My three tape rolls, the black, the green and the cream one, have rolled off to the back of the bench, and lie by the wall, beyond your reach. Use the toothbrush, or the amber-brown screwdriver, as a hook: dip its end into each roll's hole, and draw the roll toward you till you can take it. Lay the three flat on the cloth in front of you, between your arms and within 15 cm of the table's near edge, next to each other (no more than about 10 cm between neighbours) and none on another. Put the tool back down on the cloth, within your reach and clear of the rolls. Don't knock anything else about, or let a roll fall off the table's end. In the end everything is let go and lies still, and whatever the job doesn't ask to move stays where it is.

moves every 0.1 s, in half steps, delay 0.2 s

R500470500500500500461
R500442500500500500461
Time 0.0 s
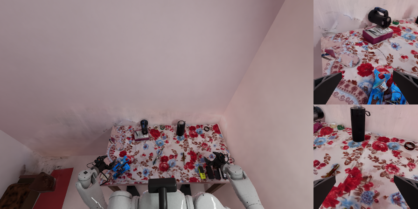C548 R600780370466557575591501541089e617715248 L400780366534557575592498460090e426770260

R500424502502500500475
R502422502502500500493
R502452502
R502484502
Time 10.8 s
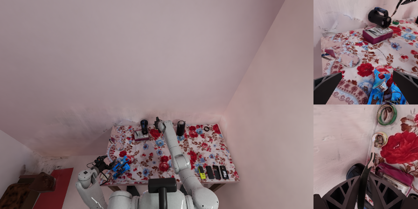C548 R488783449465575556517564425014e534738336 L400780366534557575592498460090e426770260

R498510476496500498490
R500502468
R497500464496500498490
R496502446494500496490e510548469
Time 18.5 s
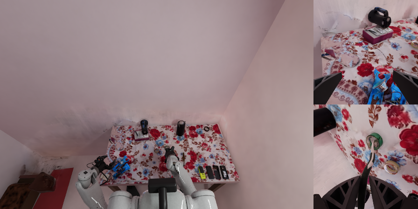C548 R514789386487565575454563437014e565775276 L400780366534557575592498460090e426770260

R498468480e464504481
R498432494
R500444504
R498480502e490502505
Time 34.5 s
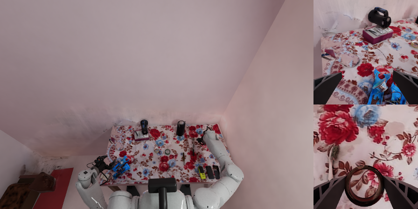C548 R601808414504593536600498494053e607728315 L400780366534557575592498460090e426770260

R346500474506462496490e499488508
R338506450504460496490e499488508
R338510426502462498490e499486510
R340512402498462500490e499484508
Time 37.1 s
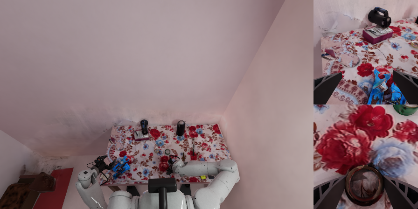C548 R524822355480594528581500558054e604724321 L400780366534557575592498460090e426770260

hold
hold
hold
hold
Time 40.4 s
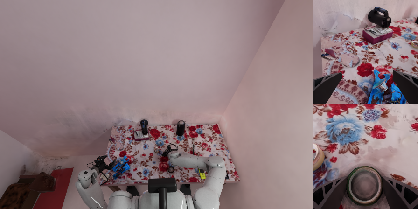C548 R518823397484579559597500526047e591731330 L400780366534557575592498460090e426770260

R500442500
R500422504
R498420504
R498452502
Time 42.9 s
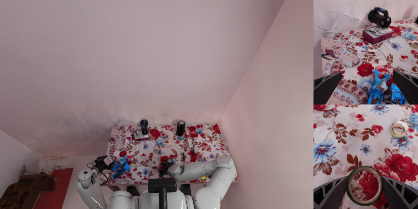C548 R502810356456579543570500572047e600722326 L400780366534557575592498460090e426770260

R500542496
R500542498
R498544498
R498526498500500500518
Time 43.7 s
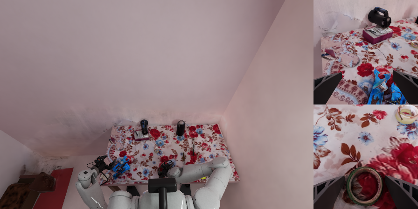C548 R502822356456579543570500572063e597727327 L400780366534557575592498460090e426770260

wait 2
R497464516498500496510
R494430531496502494510
R483440560496504496506
R481478570494504494500
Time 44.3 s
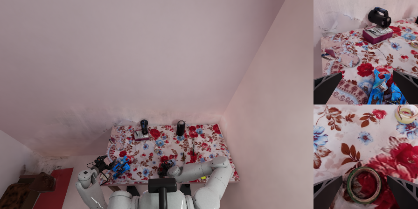C548 R502819357458581541570500571071e596726328 L400780366534557575592498460090e426770260

R480494576493502492500
R484494551496502494500
R486494553496502494500
R485498561491502493500
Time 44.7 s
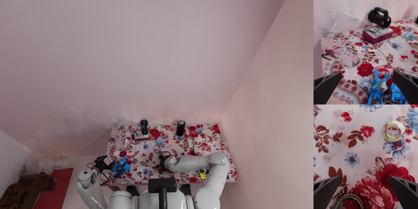C548 R500814369463585538572501569074e591722333 L400780366534557575592498460090e426770260

R480492578493504492500
R484494551496504494500
R484494551496504494500
R484498557493502492500
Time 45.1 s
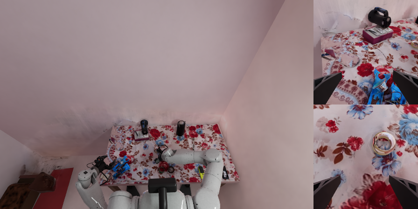C548 R497814381468589534574501568074e584721338 L400780366534557575592498460090e426770260

R481492564496502494500
R486496549494502494500
R490496529
R490494525498502498500
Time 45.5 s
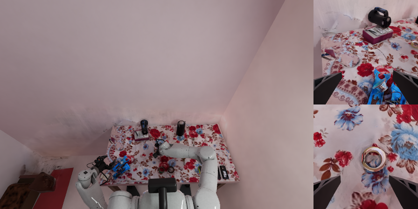C548 R495814391474592530575500566074e576720342 L400780366534557575592498460090e426770260

R490496523
R490496525498502498500
R493498519
R491496515
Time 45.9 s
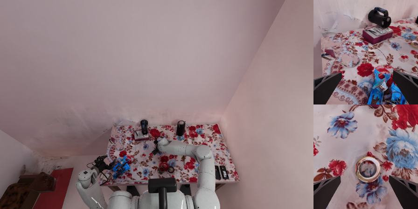C548 R494814397476593528576500565074e571720343 L400780366534557575592498460090e426770260

R493496513498500498500
R493496513e479484508
R491496513e479482508
R495498512
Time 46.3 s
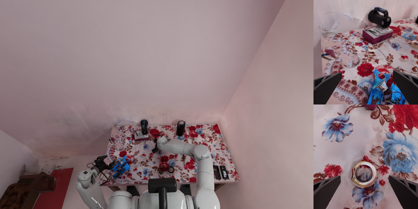C548 R493814400477594527577500564074e567719344 L400780366534557575592498460090e426770260

R497498508498500498500
R496498502
R496498500
R496498498
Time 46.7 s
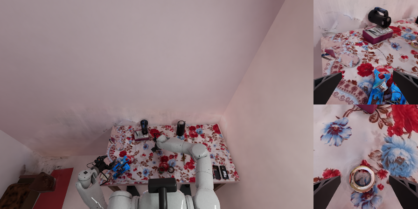C548 R493814402478594526577500564074e564717345 L400780366534557575592498460090e426770260

R496498498
hold
hold
hold
hold
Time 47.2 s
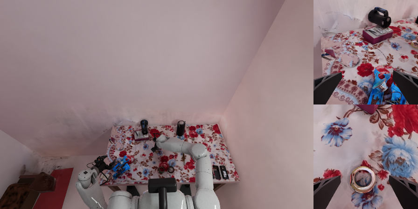C548 R493814402478594526577500564074e564718345 L400780366534557575592498460090e426770260

R498520500
R496540498
R496552494
R496552494
R498530496500500500460
R500512498500500500460
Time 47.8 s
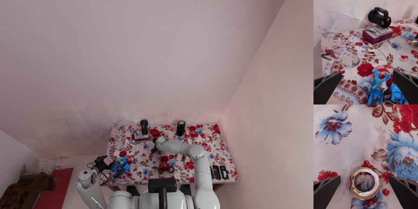C548 R492821401478594526577500564074e561721345 L400780366534557575592498460090e426770260

R500500502502500500460
R500500500502500500460
R500502498500500500460
R500502500500500500460
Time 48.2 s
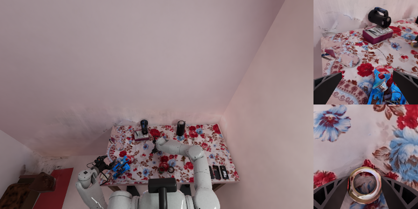C548 R492823401478594526576500564044e560722345 L400780366534557575592498460090e426770260

R502472502
R500442500
R500422504
R500424502
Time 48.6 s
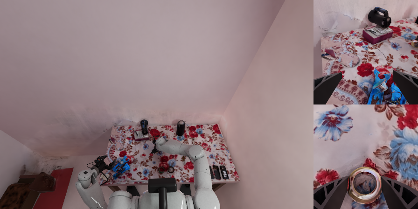C548 R492822400479594525576500565044e561722345 L400780366534557575592498460090e426770260

R500454502
R498484502e500480502
Re498488502
hold
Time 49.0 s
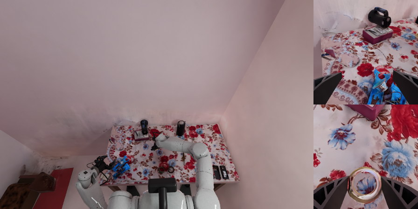C548 R491809401478594526577500564044e565715346 L400780366534557575592498460090e426770260

hold
hold
R497502490e502500500
R487508463500492500490e508502499
R478514427500486498490e514504497
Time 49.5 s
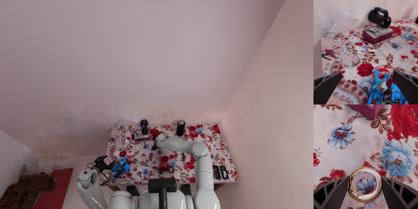C548 R491809401478594526576500564044e565714346 L400780366534557575592498460090e426770260

R474516398500482498490e518506497
R470514376498478500490e520506494
R476508365498478500490e522506494
R482500365498478500490e522506494
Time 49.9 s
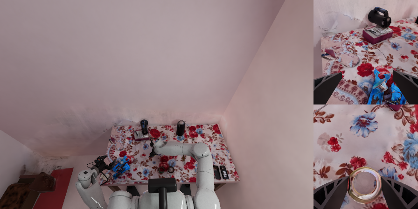C548 R486811385477594525569498572044e567714345 L400780366534557575592498460090e426770260

R486494375496480502490e520506494
R492494400496486502490e516504495
R497496438498492502490e510504497
R502498476e506502498
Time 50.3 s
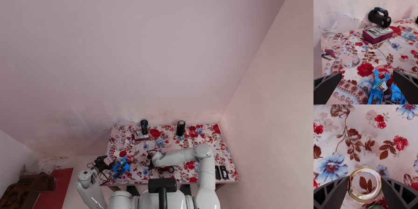C548 R482810360473594520558499581044e570715344 L400780366534557575592498460090e426770260

R504500496
hold
hold
hold
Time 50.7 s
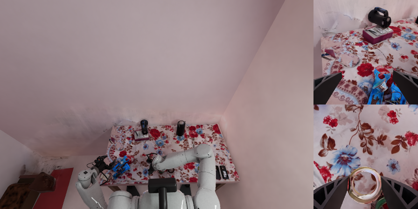C548 R482810355471594519556500583044e571716344 L400780366534557575592498460090e426770260

R502518500
R502534500
R502542498
R500542498
R500542500
R500542500
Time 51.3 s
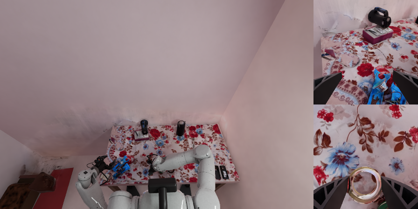C548 R482816355471594519556500583044e570719344 L400780366534557575592498460090e426770260

R500526500500500498519
R500508498500500498519
R498500500500500500516
hold
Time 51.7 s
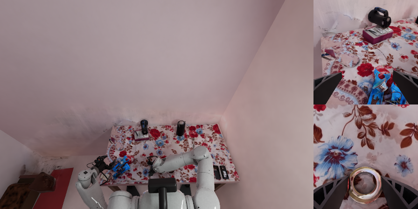C548 R483822355472594519556500583053e569722343 L400780366534557575592498460090e426770260

hold
hold
hold
R512458493500500500528
R523418488500500500528
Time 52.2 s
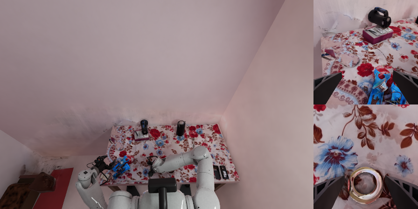C548 R482822355472594519556500583062e569721343 L400780366534557575592498460090e426770260

R547408482502500502516
R570418471
R581424462
R581424462
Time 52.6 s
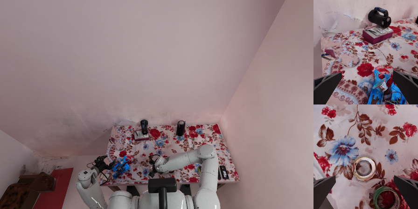C548 R487810352472594519556500583089e576715342 L400780366534557575592498460090e426770260

R583424461
R583426463
R560446473
R537464483
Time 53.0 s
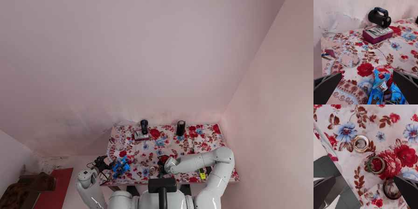C548 R506792343472594519556500583089e596704332 L400780366534557575592498460090e426770260

R517484491
R506496498
hold
hold
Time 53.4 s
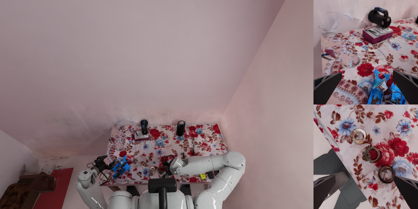C548 R512786340472594520556500583089e605701324 L400780366534557575592498460090e426770260

hold
hold
hold
hold
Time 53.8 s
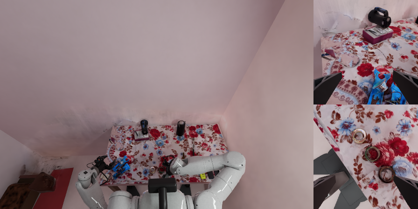C548 R513786340472594519556500583089e605701324 L400780366534557575592498460090e426770260

hold
hold
hold
hold
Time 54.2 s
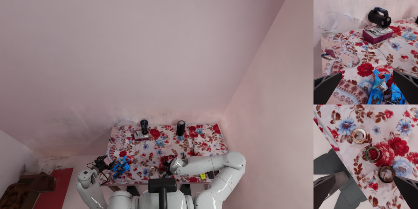C548 R513786340472594519556500583089e605701324 L400780366534557575592498460090e426770260

hold
hold
hold
hold
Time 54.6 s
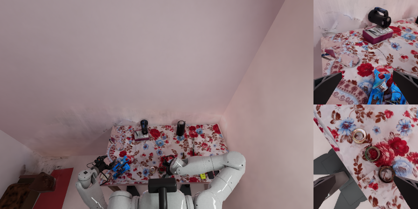C548 R513786340472594519556500583089e605701324 L400780366534557575592498460090e426770260

done
